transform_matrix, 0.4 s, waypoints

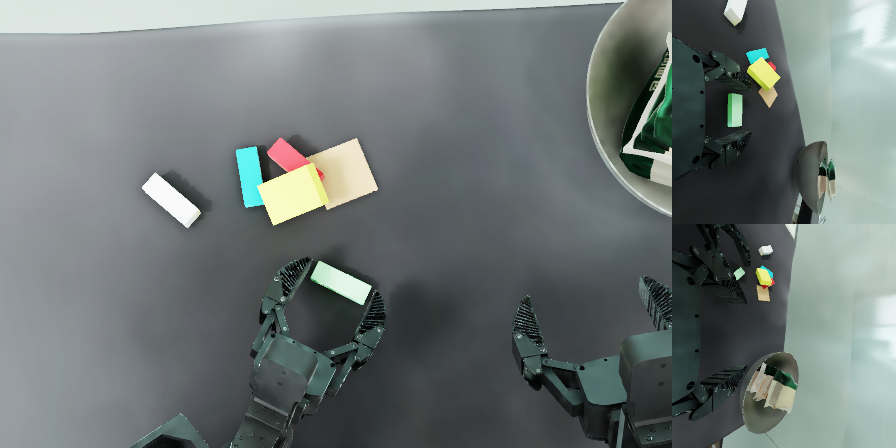R 268 -235 210, 81 9 -58, 13 -99 2, 105. L 305 -7 43, 79 -44 -43, -49 -87 0, 78. Camera 153 6 1215, 18 -1 -98, -5 -100 0
right matrix: 0.573 0.125 0.810 0.268 0.092 -0.992 0.089 -0.235 0.815 0.024 -0.580 0.210; gripper: 0.105
left matrix: 0.375 -0.485 0.790 0.305 -0.204 -0.874 -0.440 -0.007 0.904 0.004 -0.427 0.043; gripper: 0.078

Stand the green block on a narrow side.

left matrix: 0.369 -0.485 0.793 0.304 -0.206 -0.874 -0.439 -0.006 0.906 -0.001 -0.422 0.019
